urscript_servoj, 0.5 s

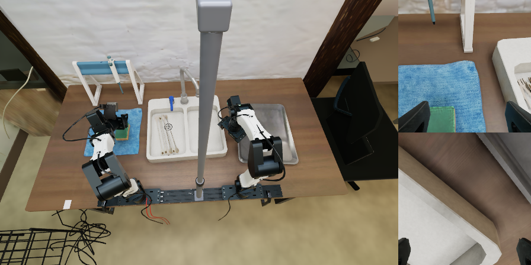R joints 6 87 63 -60 -3 55, 278 -209 119, 10 5 -99, -74 -66 -11, 90. L joints 26 78 43 -2 29 15, 375 343 178, 84 -12 -52, -10 -99 7, 63. Camera -183 -19 999, 48 -3 -88, -5 -100 1
servoj([0.1120, 1.5198, 1.0984, -1.0420, -0.0493, 0.9568]) # right
rq_move(15) # right
servoj([0.4611, 1.3629, 0.7571, -0.0362, 0.5095, 0.2610]) # left
rq_move(88) # left

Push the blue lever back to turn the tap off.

servoj([-0.0410, 1.5426, 1.1481, -1.0715, -0.0386, 0.7908]) # right
rq_move(1) # right
servoj([-0.0811, 1.5300, 0.9908, -0.2299, 0.0075, -0.2312]) # left
rq_move(169) # left
